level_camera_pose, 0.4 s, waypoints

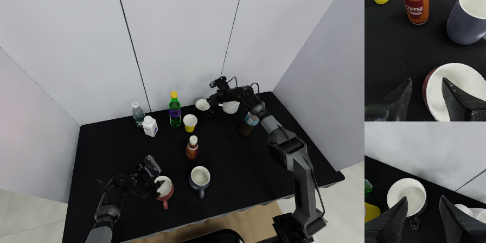R 160 616 573, -41 73 55, 80 -1 60, 48. L -99 680 180, 46 82 35, 61 0 -79, 45. Camera 758, 0 82 57, 100 0 0
R540654393459573555580499560048 L475670295546582535561500421045

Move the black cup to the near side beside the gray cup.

R536670399459573555580499560047 L475669295545582535561501421046
